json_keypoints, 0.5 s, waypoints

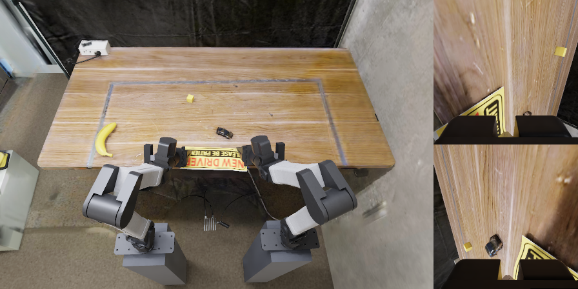R 343 -93 57, 76 15 -64, -64 -3 -77, 0. L 339 100 50, 73 -20 -65, 65 -7 75, 0. Camera -195 25 965, 52 -3 -85, -3 -100 2
{"right": {"points": [252.2, -111.2, 133.5, 349.3, -92.5, 64.8, 336.5, -93.0, 49.5]}, "left": {"points": [251.1, 123.7, 128.0, 345.4, 98.9, 57.4, 332.4, 100.2, 42.3]}}

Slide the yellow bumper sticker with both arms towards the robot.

{"right": {"points": [244.0, -110.9, 121.4, 341.9, -96.1, 52.9, 329.3, -97.8, 37.5]}, "left": {"points": [267.0, 136.4, 121.2, 359.2, 100.8, 52.4, 347.3, 105.5, 36.9]}}
